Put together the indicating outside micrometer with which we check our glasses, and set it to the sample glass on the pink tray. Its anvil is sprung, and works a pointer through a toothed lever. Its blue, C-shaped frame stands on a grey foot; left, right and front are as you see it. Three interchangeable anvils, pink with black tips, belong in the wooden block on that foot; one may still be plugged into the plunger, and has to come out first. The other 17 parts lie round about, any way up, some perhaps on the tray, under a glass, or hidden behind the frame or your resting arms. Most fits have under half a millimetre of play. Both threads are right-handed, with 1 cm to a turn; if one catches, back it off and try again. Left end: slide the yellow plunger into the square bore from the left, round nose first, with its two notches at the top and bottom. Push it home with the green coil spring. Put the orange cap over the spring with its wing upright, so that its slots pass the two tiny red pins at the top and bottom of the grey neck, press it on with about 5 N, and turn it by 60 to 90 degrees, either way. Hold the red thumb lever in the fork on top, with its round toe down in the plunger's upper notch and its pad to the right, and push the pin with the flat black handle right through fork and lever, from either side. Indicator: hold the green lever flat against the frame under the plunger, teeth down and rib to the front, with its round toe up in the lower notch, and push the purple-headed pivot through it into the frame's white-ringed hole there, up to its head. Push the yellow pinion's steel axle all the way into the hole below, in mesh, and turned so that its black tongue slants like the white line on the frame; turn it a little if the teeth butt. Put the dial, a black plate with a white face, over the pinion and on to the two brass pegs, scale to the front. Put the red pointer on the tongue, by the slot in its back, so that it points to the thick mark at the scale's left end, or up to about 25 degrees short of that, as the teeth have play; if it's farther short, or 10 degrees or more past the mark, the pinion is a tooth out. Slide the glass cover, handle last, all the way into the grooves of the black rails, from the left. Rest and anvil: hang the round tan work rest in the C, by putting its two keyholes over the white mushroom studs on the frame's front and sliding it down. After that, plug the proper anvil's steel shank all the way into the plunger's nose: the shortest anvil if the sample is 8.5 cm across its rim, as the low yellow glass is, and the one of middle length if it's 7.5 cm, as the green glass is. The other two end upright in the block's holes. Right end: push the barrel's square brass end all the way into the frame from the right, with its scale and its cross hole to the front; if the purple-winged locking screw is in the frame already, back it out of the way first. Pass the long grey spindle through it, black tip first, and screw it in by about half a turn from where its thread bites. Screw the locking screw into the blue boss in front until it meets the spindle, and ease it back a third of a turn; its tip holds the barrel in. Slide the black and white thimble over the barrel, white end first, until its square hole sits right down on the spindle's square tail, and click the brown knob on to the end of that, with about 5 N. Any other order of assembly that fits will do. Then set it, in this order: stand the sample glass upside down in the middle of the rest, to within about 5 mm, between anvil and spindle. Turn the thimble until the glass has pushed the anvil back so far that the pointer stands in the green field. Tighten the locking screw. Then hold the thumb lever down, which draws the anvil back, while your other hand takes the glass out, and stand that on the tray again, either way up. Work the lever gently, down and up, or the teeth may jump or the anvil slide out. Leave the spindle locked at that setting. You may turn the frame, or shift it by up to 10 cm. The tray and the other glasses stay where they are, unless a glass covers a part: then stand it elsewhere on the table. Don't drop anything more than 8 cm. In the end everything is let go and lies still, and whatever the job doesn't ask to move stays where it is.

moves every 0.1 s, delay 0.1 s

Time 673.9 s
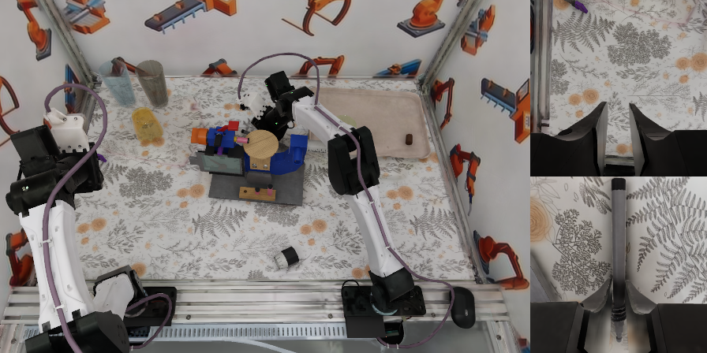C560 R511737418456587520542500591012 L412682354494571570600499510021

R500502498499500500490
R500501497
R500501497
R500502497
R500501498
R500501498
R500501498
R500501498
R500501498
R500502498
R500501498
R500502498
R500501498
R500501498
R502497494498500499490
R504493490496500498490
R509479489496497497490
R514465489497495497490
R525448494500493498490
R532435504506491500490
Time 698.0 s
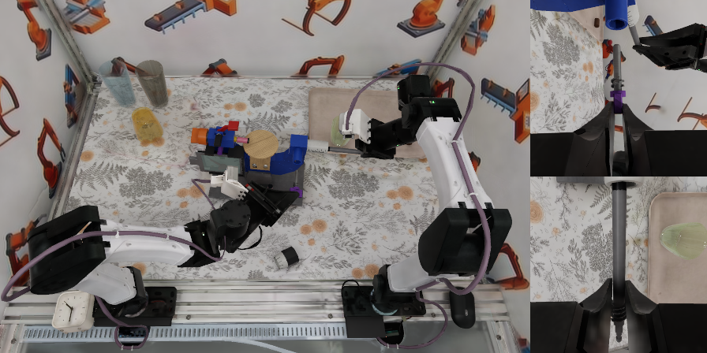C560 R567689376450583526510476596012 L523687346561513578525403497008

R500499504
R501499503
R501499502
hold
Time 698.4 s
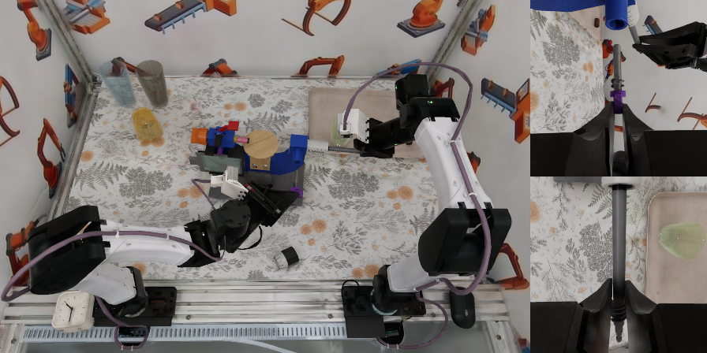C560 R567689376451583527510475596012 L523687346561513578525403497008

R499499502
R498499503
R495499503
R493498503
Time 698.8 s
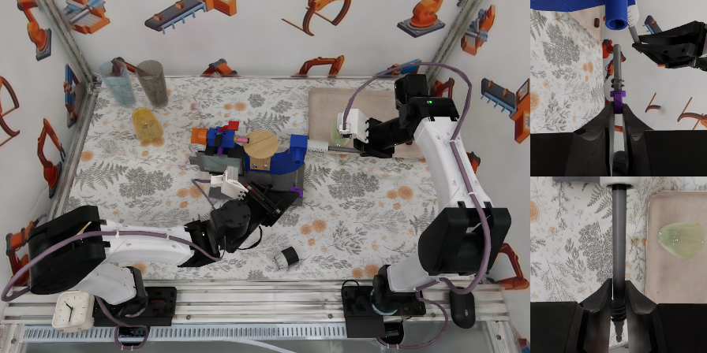C560 R567690377452583527510475596012 L523687346561513578525403497008

R491497502
R491497501
R492497501
R495497501
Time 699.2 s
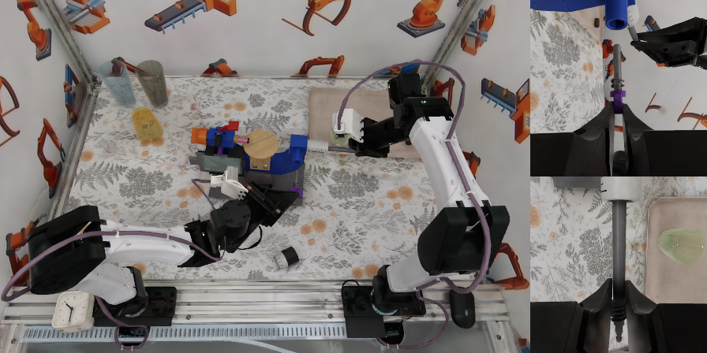C560 R564690377452583526510475596012 L523687346561513578525403497008

R498498500
R500498500
R500498500
R500498500
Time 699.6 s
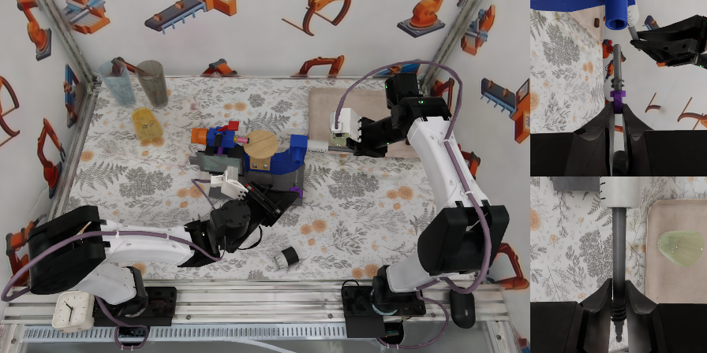C560 R563690377452583527510475596012 L523687346561514578525403498008

R500498500
R500498500
R500498500
R500498500
R500498500
R500498499
R500498499
hold
R500498500
R499498501
R497498501
R495498501
R493498501
R493498501
R493498501
R493499500
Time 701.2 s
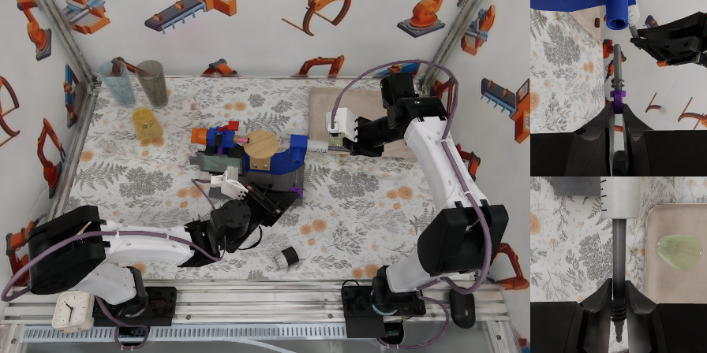C560 R561690378451583527510475596012 L523687346561514578525403498008

R495499500
R497499500
hold
hold
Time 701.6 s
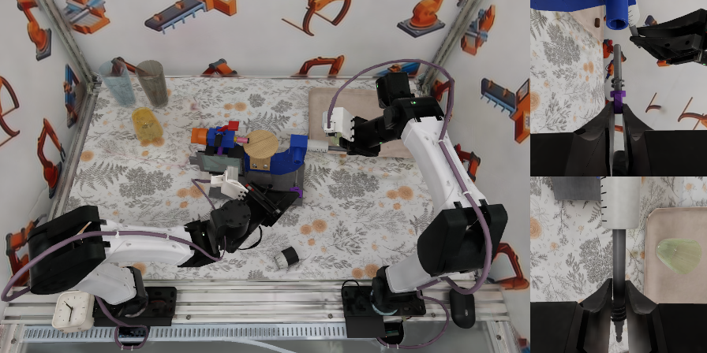C560 R559689378451583527510475596012 L523687346561514578525403498008

hold
R499499500
R498499501
R495499502
R493499502
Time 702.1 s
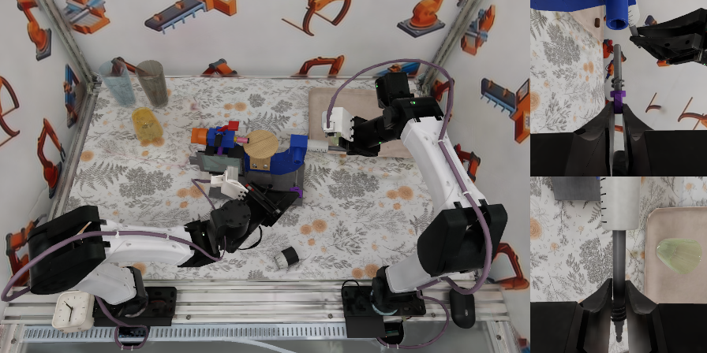C560 R559689378452583527510475596012 L523687346561514578525403498008

R492499502
R492499502
R492500501
R493500500
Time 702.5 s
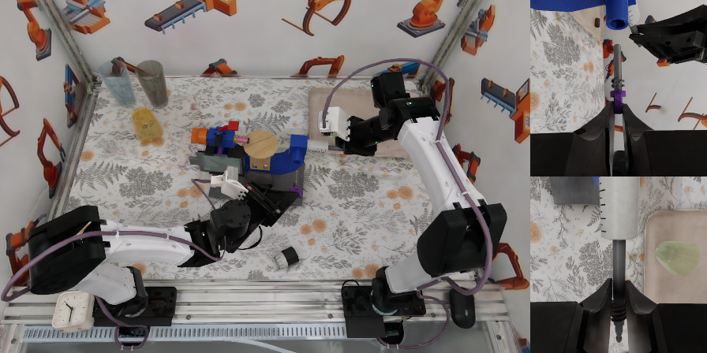C560 R557689378452583528510474596012 L523687346561514578525403498008

R495501500
R498501500
hold
hold
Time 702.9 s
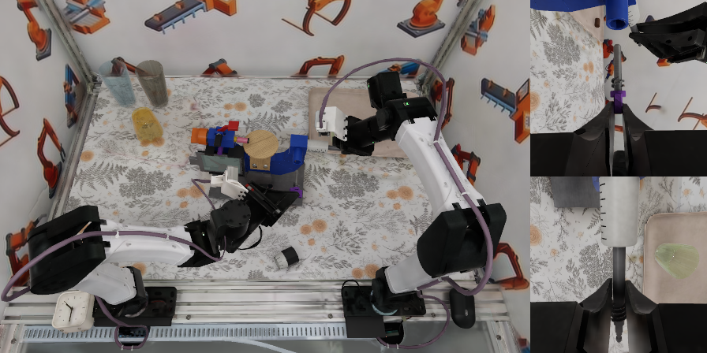C560 R556689378452583528510474596012 L523687346561514578525403498008

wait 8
R497500501
R495500502
R492500502
R490500502
R489500501
R491500501
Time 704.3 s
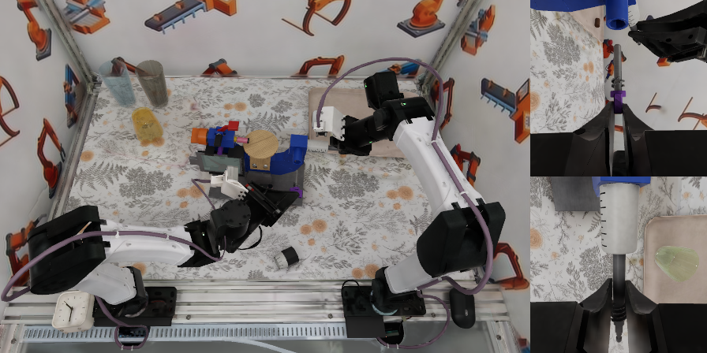C560 R554689378452583528511474596012 L523687346561514578525403498008

R494500501
R496500501
R497500500
R497500501
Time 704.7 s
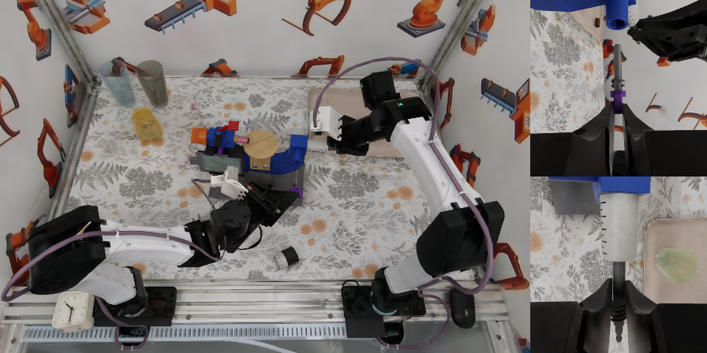C560 R553689378452583528511474596012 L523687346561514578525403498008

R498500500
hold
hold
hold
